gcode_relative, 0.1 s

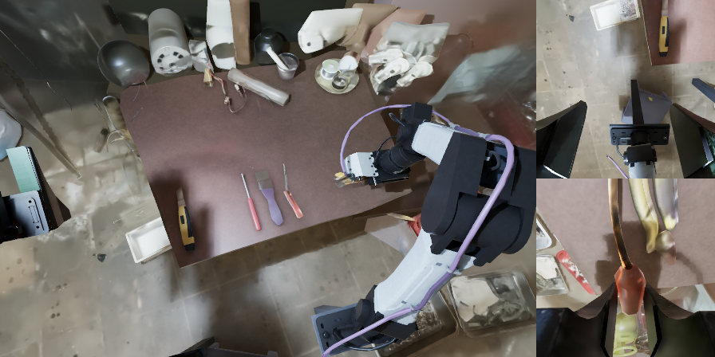R 324 -420 62, 13 8 -99, 99 -7 13, 26. L 274 257 406, 48 -3 -88, -3 -100 1, 87. Camera 93 -34 800, 37 -9 -93, -25 -97 0

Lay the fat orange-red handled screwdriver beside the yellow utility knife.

T1 G91 G1 X0.8 Y0.1 Z-0.1 A0.0 B0.0 C0.0 S0.0
T2 G91 G1 X0.0 Y0.0 Z0.0 A0.0 B0.0 C0.0 S86.9
